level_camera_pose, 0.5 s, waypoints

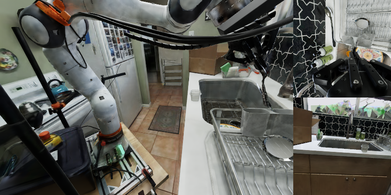R 330 108 359, 54 83 -14, -80 56 21, 8. Camera 410, -5 44 90, 99 13 0
R583527340554583486420556521008

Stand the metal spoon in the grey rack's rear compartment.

R596529338554583486420556521000
